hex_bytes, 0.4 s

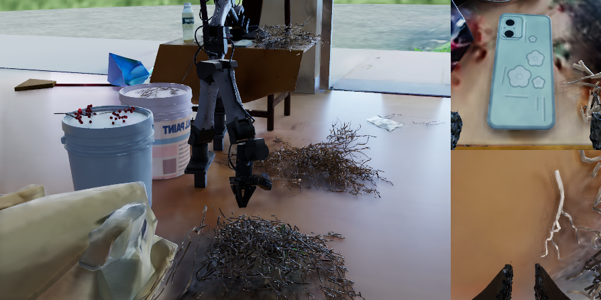R 49 762 1717, -6 92 -39, 40 -34 -85, 19. L 57 319 2781, 30 67 68, 93 -5 -36, 94. Camera 820, 0 32 95, 100 1 0

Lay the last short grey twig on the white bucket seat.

7DD83786F7DD7FB80CCE3800800800800800800000
